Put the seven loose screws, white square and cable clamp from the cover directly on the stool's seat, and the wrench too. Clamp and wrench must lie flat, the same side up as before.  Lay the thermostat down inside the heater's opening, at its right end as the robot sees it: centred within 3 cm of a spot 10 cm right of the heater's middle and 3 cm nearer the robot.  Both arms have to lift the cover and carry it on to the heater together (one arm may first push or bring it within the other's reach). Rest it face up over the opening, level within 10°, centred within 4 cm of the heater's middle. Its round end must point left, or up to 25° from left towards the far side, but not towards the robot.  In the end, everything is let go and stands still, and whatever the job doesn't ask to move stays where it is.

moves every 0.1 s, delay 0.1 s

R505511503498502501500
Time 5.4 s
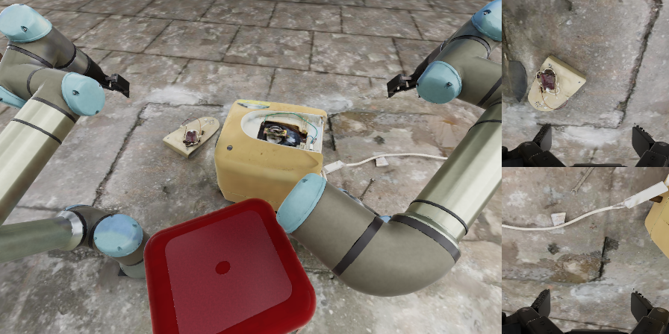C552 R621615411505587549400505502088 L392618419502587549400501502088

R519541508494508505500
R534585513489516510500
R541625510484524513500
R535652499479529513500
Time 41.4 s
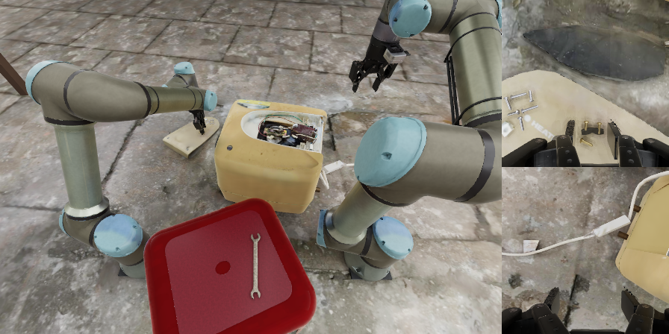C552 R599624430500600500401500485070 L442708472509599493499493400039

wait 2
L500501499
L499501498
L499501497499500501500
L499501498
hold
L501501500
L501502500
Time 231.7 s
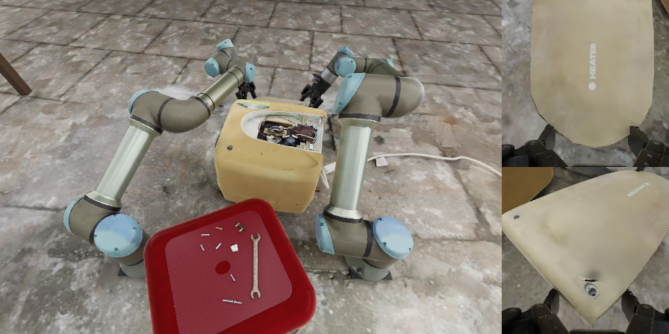C552 R566696500446582482469500595071 L504701515541588478455498411081

R492448489500497500500 L499444481501497499500
R493448489500497501500 L499444481500497499500
R493447490500496501500 L499444481500497499500
R493447490500497500500 L499444481500497499500
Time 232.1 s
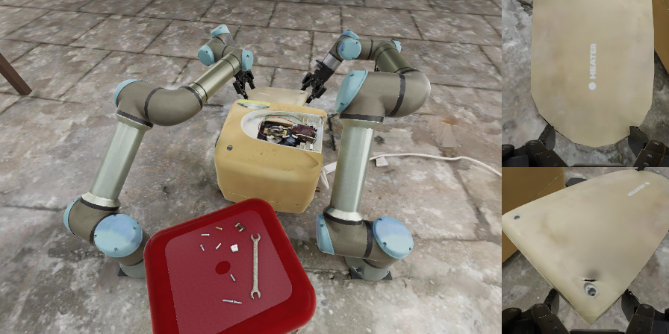C552 R564678496446582480465501594071 L502682509542588480459499409081

R492447490501497500500 L499444481
R493448489501497500500 L499445481500497500500
R493448490501496501500 L499444482
R493448490500496500500 L500443482501497499500
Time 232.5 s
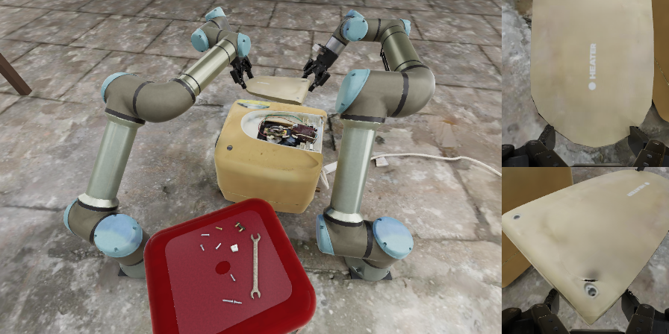C552 R563659493447582478462500592071 L500663503543588481462499407081

R493448490500497500500 L499443482501497499500
R493449489500497500500 L500444481501497499500
R493452490500497501500 L499447482500497499500
R493454491500496501500 L500448483
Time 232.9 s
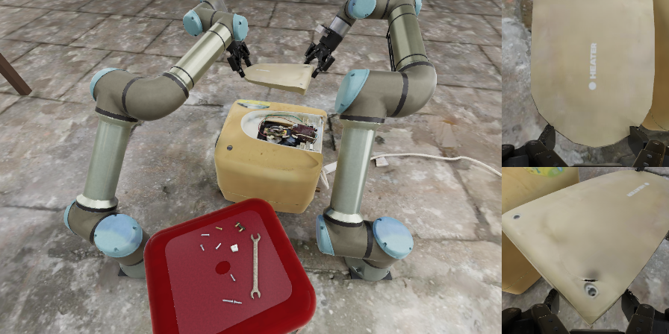C552 R562640489449582476459500591071 L499645497544588483466499406081

R494465493 L501459486500498499500
R494474495 L501467489
R495488497 L502482494
R496495499 L503489496
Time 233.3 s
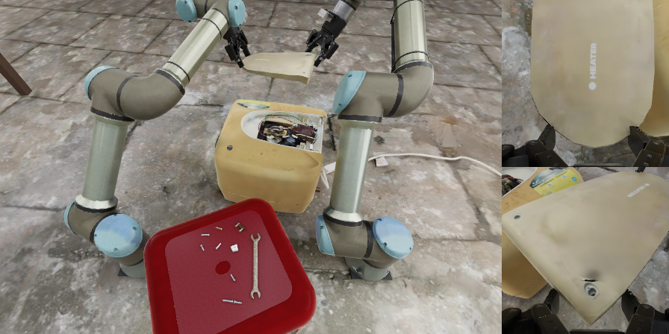C552 R561627487449582475456500590071 L498632493544588484468499405081

R497501500 L504495498
R497501500 L504496498
R497501500 L504496498
R496501500 L504497498
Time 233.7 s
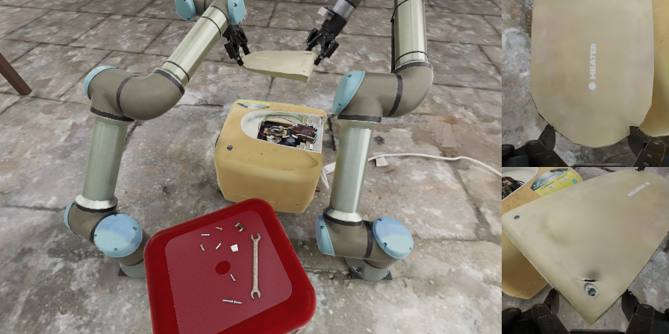C552 R561627486449582475456500590071 L497631493544588484468499405081

R496501500 L504497498
R496501500 L504497498
R497500495 L504496492
R496499490500499500500 L503495486501499499500
R497498488 L503495484
R497497488500498501500 L504494484
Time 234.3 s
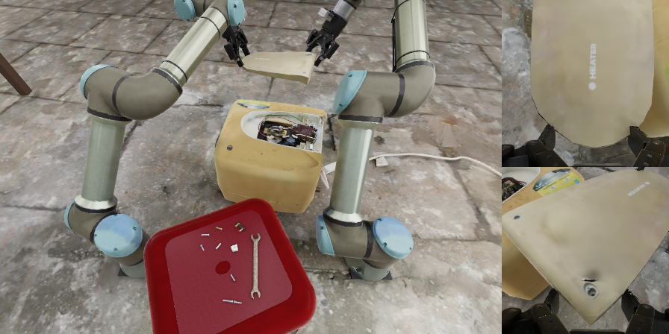C552 R561627484449582475456500590071 L497631490544588485469499405081

R496498487 L504494484
R497497485 L503494482500500500500
R497497485 L503493482
R497496486500499500500 L504494482500499499500
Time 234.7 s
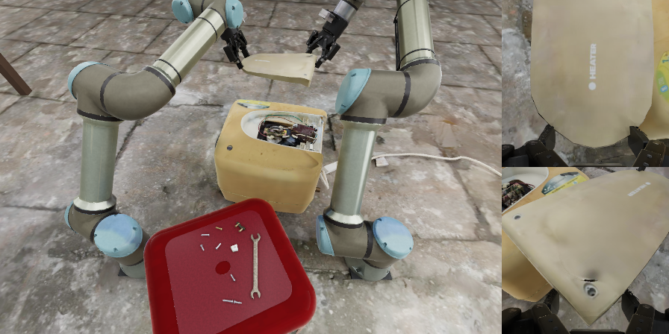C552 R560626480449582474454500589071 L497630485544588485470499405081

R497497489 L504495484
R497497488 L504495484
R496498487 L503494483
R497498485500499501500 L503494481501499499500
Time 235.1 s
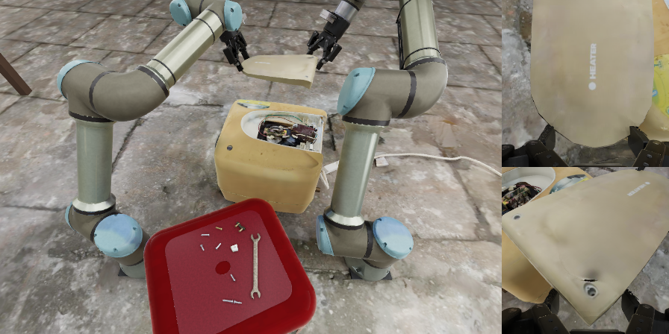C552 R560625475450582473454501589071 L497629480545588485471499404081

R497498486 L503494482
R497498485500498501500 L503494482
R497497486 L503494482500500499500
R497498488 L503495484
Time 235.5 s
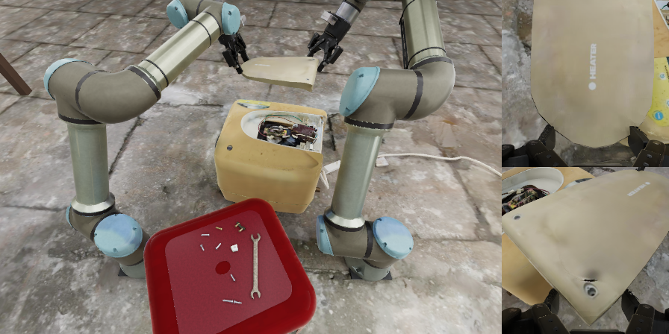C552 R560625470450582473452500588071 L497628474545588486472499404081

R497498488 L503495484500499500500
R497499487500499500500 L503496483
R497498485 L503496481
R497499485 L503496482
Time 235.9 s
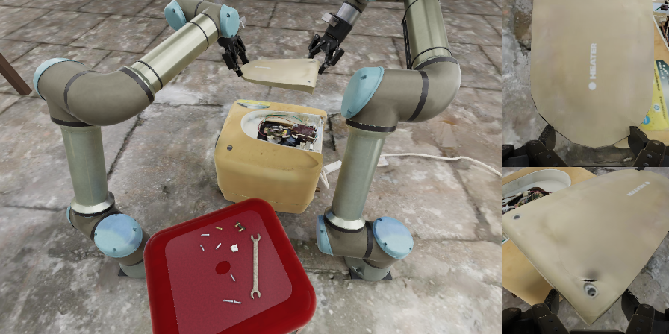C552 R560624465451582472451501587071 L496628469544589487473499404081

R496499485500499501500 L502495482501499499500
R496499486 L502496481
R497498488 L502496484
R497499488500499501500 L503496485
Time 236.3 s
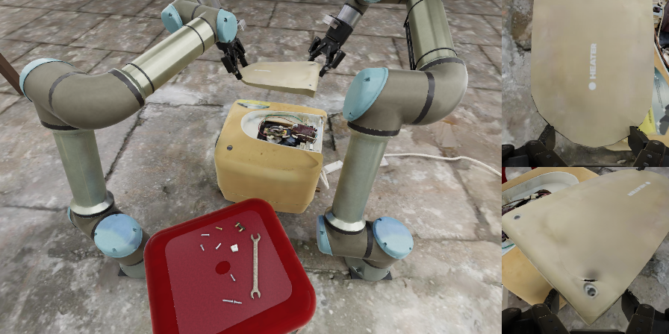C552 R560624460451582471450501587071 L496628463545589488475499403081

R497499489 L503496486500500499500
R497500488 L503497485
R497499490 L502497486
R497500491500499500500 L503497487500499499500
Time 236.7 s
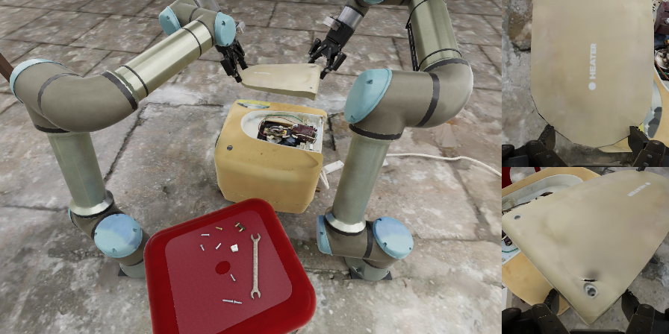C552 R559624456451582471449500586071 L496628458545589488475499403081

R497499492 L502496488
R497500492 L503497490
R496499492 L502497491
R497500494 L502497492
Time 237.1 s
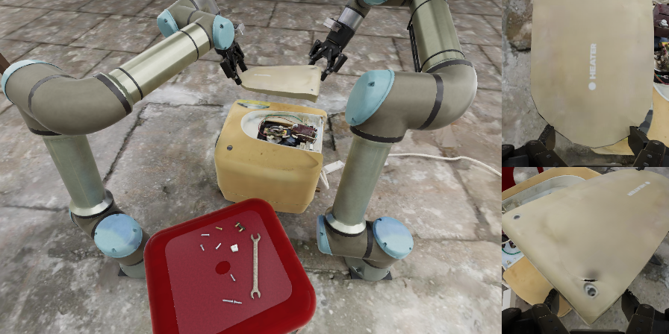C552 R559624453452582471449501586071 L496627455545588488476499403081

R497500494 L502497492
R497500496500499501500 L503497494
R497499496 L503497494
R497499497 L503497494
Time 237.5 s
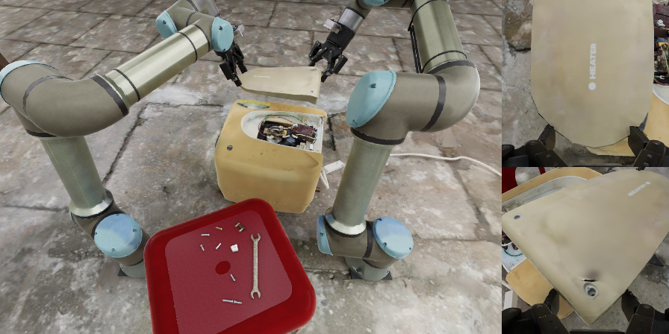C552 R559624451452582470448501586071 L495627453545588488476499403081

R497500496 L502497494
R497500496 L502497494
R497500497 L503497494
R497500497 L503497495
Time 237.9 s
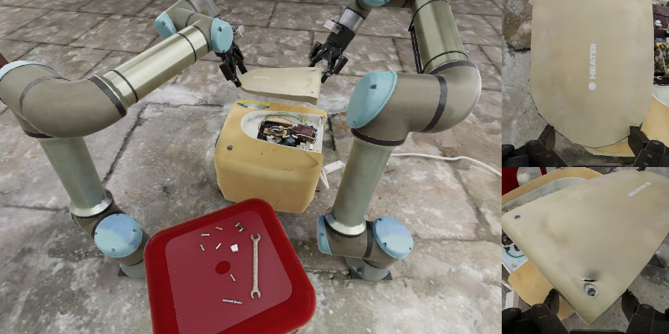C552 R559624450452582470448501585071 L495627451545588488476499403081

R498500498 L503497495501500499500
R498500497 L503497495
R498499497 L503497495
R497499497 L503497495
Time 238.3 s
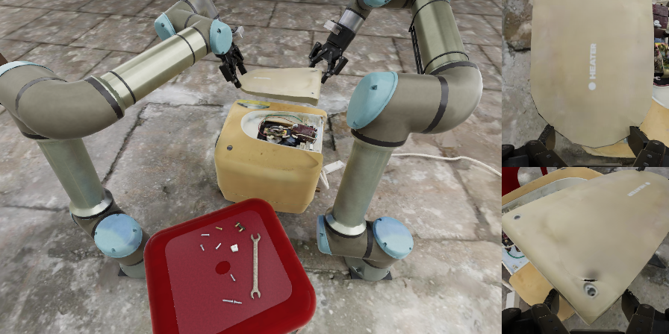C552 R559624449452582470448501585071 L495628450545589489477500403081

R497499498 L503497495
R497500498 L503497495
R497500497 L503497495
R497500497500499501500 L503497495500500499500
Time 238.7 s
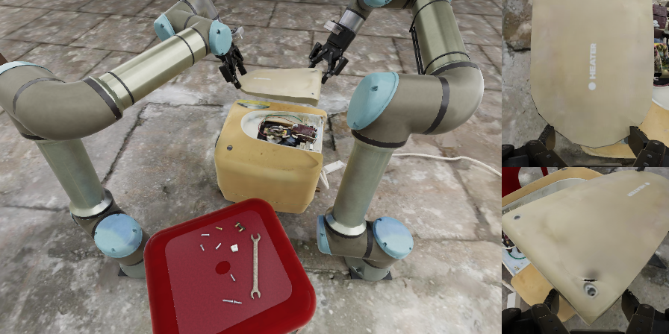C552 R559624448452582470448501585071 L495628449545589489477500403081

R497500497 L503496495
R498500498 L503496496
R498500499 L503497497
R498500499 L503497498
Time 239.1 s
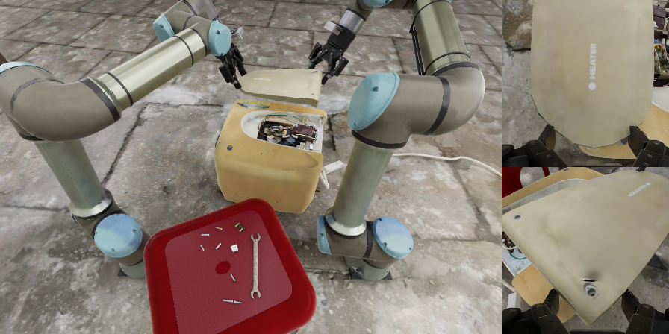C552 R559624448452582470447500585071 L495627448545588489477499403081

R498500499 L503497498
R498500500 L503497498
R498500500 L503497498
R498499500 L503497498
R498499500 L503497498
R498500500 L503497498
R498500500 L503497498
R498500500 L503497498
R497500494 L502497492
R497501489 L501498487
R497500490 L502498488
R498500490 L502497488
R498500488 L502497486
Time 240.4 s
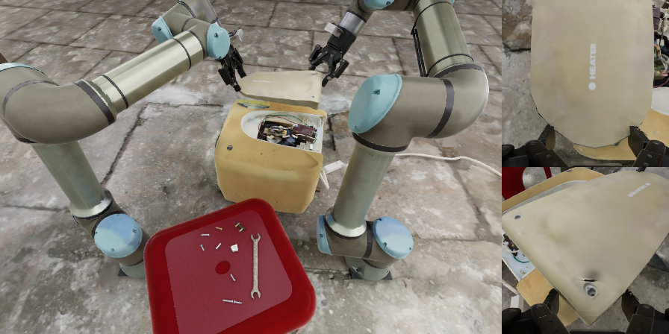C552 R558624445452582470447500585071 L495628445545588489477499403081

R497501484 L501498481500499499500
R497501485 L501498482
R498500488 L502498485
R498500487500499500500 L502497486
